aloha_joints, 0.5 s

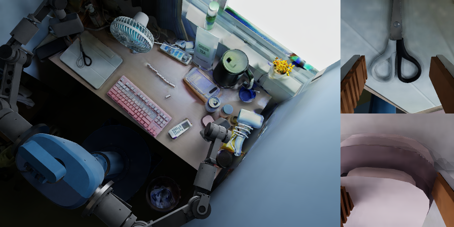R joints -6 65 -45 -81 -72 -57, 556 -352 24, 14 25 -96, -96 29 -6, 45. L joints -6 59 -32 -104 105 -57, 460 475 105, -17 -23 -96, 81 -59 0, 39. Camera 304 -301 1421, 12 11 -99, 63 -78 -1
[-0.101, 1.026, -0.567, -1.820, 1.833, -1.002, 0.58, -0.107, 1.127, -0.777, -1.406, -1.257, -0.994, 0.66]

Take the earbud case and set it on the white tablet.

[-0.110, 0.986, -0.710, -1.852, 1.807, -1.138, 0.99, -0.009, 1.105, -0.849, -1.391, -1.339, -0.928, 0.00]
